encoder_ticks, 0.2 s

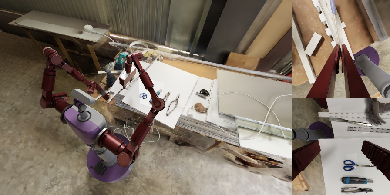R joints 41 86 7 -60 118 103 -27, 440 -27 368, -1 18 -98, 100 3 0, 80. L joints 118 -92 -103 -123 -128 6 -43, 370 231 53, 23 -8 -97, -33 -95 0, 3. Camera -90 -563 1241, 47 31 -82, 55 -84 0
2517,3029,2130,1364,3392,3217,1736,80,3386,996,872,645,587,2120,1560,3

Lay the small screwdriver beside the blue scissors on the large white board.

2517,3029,2130,1364,3392,3217,1736,79,3372,1162,821,672,585,2303,1691,0
